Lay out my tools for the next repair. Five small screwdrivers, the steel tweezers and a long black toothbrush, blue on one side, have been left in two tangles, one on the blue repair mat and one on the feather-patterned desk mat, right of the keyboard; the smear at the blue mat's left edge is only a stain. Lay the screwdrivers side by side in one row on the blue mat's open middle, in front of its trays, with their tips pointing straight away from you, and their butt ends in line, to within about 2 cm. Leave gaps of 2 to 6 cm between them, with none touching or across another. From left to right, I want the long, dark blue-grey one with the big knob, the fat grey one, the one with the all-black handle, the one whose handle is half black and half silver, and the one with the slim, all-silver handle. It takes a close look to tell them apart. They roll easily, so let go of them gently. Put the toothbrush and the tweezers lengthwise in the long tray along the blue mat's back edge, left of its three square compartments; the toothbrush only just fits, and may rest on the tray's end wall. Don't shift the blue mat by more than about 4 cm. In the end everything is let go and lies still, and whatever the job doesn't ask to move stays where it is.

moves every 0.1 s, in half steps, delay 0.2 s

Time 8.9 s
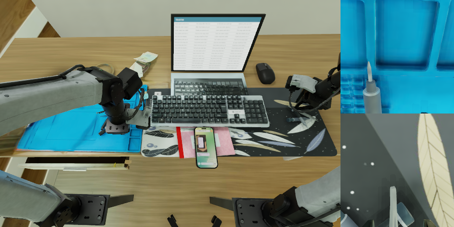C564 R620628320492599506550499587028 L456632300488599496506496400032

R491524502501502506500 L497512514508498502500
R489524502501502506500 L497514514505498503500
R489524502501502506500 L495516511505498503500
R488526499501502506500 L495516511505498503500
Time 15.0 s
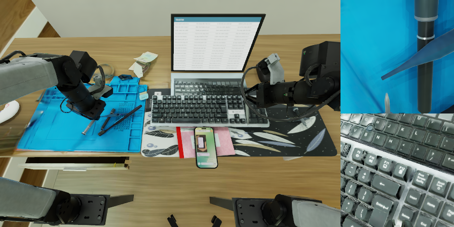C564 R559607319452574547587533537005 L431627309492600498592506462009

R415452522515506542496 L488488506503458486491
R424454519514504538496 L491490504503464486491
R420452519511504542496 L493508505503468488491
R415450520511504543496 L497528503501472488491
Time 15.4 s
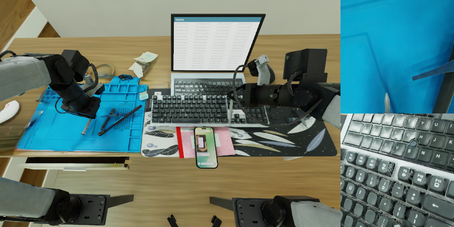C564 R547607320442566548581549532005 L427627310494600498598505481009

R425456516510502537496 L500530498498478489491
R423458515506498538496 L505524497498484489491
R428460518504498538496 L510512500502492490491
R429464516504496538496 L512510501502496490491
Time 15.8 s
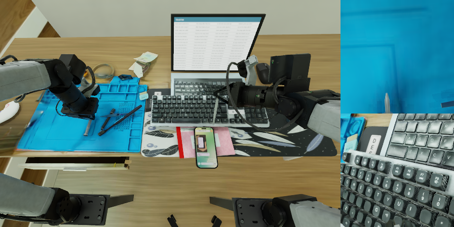C564 R536605320432556547572563529005 L424632311495600498600504494009

R446468510506496528496 L511506498500498492491
R455466510509496525496 L511504496500498492491
R458464511509496523496 L511500496500498492491
R457468509508496520496 L510498494498498491491
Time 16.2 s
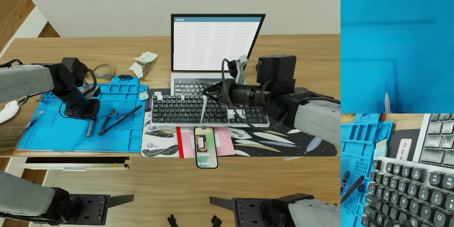C564 R527604321425549544562574525005 L424635312496600499600504496009

R460472505508496518496 L510498494498500491491
R466472505509496516496 L510498494498500491491
R468472505511496515496 L510496492498500491491
R470472505511494515496 L510496492498500491491
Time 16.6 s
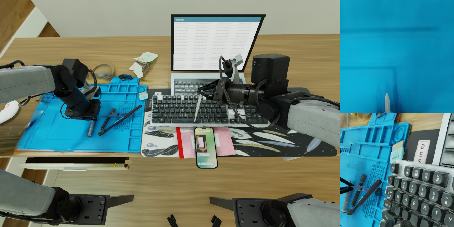C564 R523603321421544543556580522005 L424636312496600500600504497009

R468474505511494515496 L510496492498500491491
R472474504511494513496 L510496492496500491491
R479474503512496509496 L510498492496500491491
R485472503515496507496 L510496492496500491491
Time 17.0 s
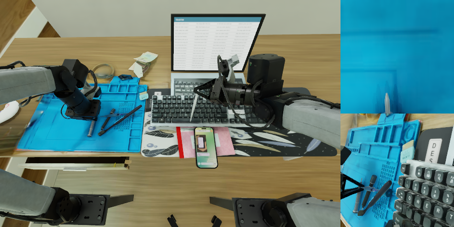C564 R520603322419541541552583520005 L424636312496600500600504497009

R487474503515496506496 L510496492496500491491
R487474503517496506496 L510496492496500491491
R487474503517496506496 L510496492496500491491
R489478504515498506496 L512496492497500493491
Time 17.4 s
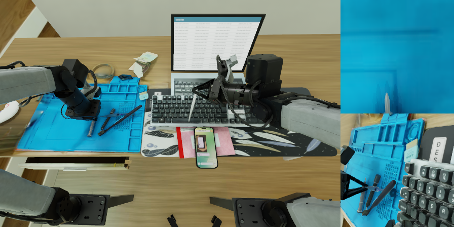C564 R519602321418540541551584520005 L424636312496600500600504497009

R493480503512498503496 L512496494497500493491
R497484503508500502496 L512496494497500493491
R500488502 L512496494497500493491
R500492502 L511496496499500494491
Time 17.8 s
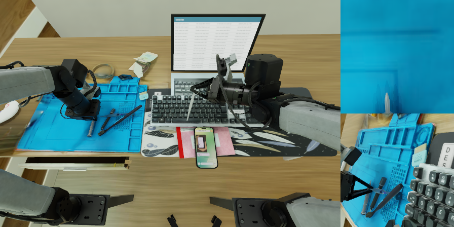C564 R517601322417537541549584524005 L424636312497600500600503497009

R500494500 L511496496
R500494500 L509496496
R502496500 L509496496
R502496500 L507496495
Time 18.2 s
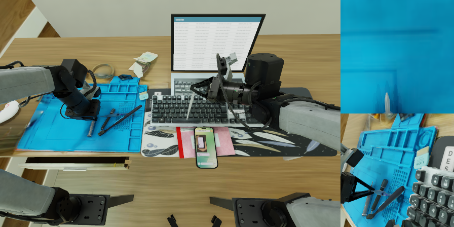C564 R517600322417536542549583526005 L424636312497600500600503497009

L498496500
L489498502503500507491
L489498504502500509491
L489498504502500509491
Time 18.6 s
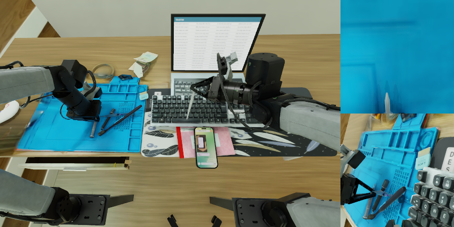C564 R517599322416535542549583526005 L427636311503600499600497498009

L489498504503500507491
L491498504
L495498503
L497498503
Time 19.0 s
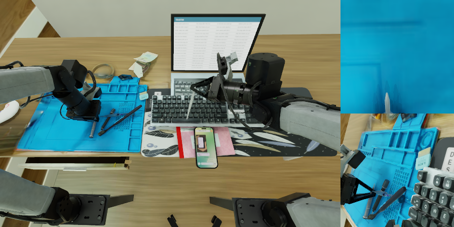C564 R517599322416535542549583526005 L426636311502600499600498498009

L500498502
L500498502
hold
hold
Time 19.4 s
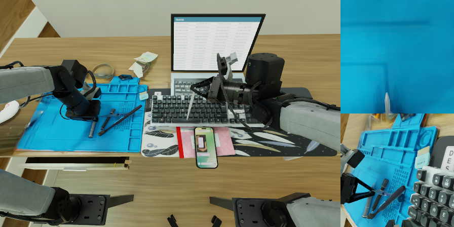C564 R517600322417536542549583526005 L425636311500600499600500498009

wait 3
R490498500497498503496 L500500500500502500515
R480496499495494505496 L502500500500500500515
R453494499485488513496 L500500500500500500513
R427494498477480521496
R409502496467474527496 L500490500
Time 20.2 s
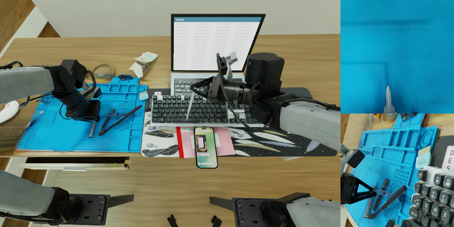C564 R516599322416535541548584526005 L425636311500600499600500498023

R401506492462472530496 L500480500
R430500492472480524496 L500480500
R428492494474480525496 L502462502
R421488494473478529496 L503444505500500498500
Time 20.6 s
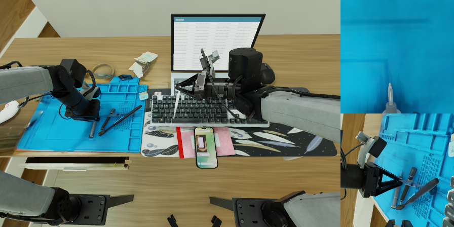C564 R504599322409531527536591518005 L425635311500600500600500498023

R433492497478480524496 L503448507
R436500492477480521496 L519436506500500490500
R443496491477482521496 L535432500496502481500
R439494496479482522496 L544428498495502476500
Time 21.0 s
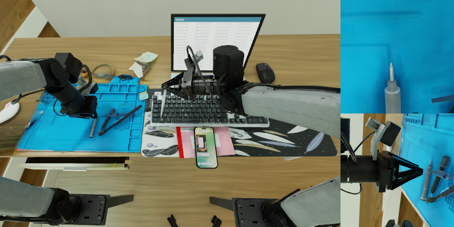C564 R493598322404523516525596509005 L425629311500600501600500498023

R446498494481484520496 L564428496498502465500
R459500493484486517496 L580434492495502458500
R473500494489488512496 L570452491494500462500
R482502496494492509496 L576452493495500458500
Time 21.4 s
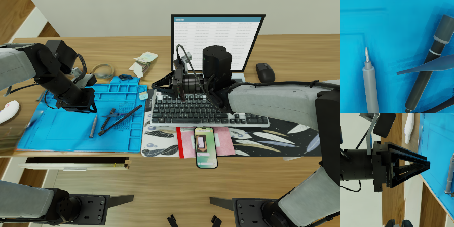C564 R485597321402515508516599501005 L430619312510599501599490497023

R486504497497494505496 L581446496496498454500
R489512495497494503496 L572450500499498461500
R491516496496494501496 L577442503500500457500
R491516496496494501496 L584438501499500452500
